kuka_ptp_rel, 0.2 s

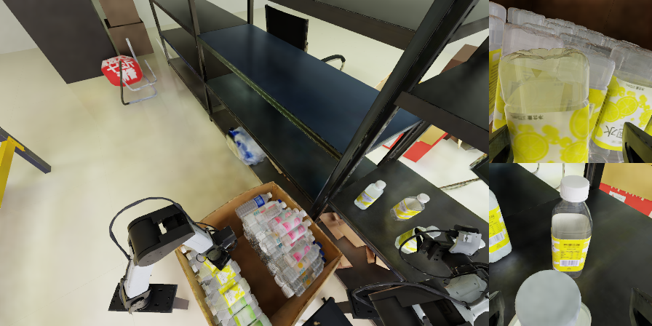R joints -76 48 24 -22 -58 -47, 187 -563 146, 91 -15 -38, -13 -99 8, 86. L joints -54 120 41 -8 -1 -18, 160 179 -128, 4 -4 -100, -59 -81 1, 74. Camera -43 51 791, 62 2 -78, 2 -100 -1

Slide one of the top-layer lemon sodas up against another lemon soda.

R: PTP_REL {A1 -0.30, A2 1.87, A3 -4.77, A4 8.70, A5 -1.46, A6 1.53}
R: GRIP(86.2)
L: PTP_REL {A1 0.18, A2 2.63, A3 0.43, A4 1.04, A5 0.43, A6 0.27}
L: GRIP(72.0)
